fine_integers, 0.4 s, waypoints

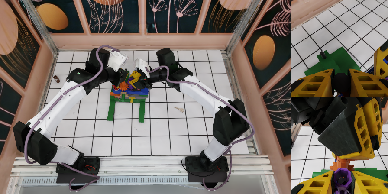R 313 46 273, 6 93 -36, 100 -5 2, 20. L 350 86 281, 59 -50 -64, -64 -77 1, 16. Camera -167 -5 967, 49 -1 -87, -1 -100 1
31313,4561,27251,-15194,-14588,-10569,1973,34989,8562,28095,24495,-8816,11423,1556

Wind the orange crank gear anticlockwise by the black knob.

31863,4323,24502,-15916,-14417,-10115,0,34877,8626,28144,24443,-8877,11541,0
